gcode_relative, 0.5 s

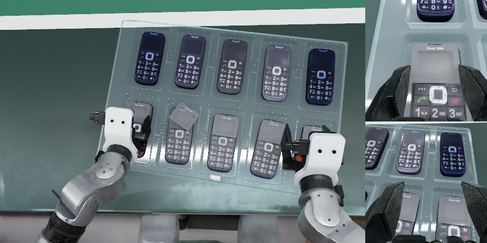R 233 -175 95, 85 -3 -53, -3 -100 0, 59. L 264 152 30, 74 -9 -67, -12 -99 0, 48. Camera 157 -12 703, 14 10 -99, 3 -100 -9

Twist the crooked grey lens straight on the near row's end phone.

T1 G91 G1 X0.0 Y0.0 Z0.0 A0.0 B0.0 C0.0 S60.8
T2 G91 G1 X0.9 Y1.0 Z0.9 A0.0 B0.0 C0.0 S44.1
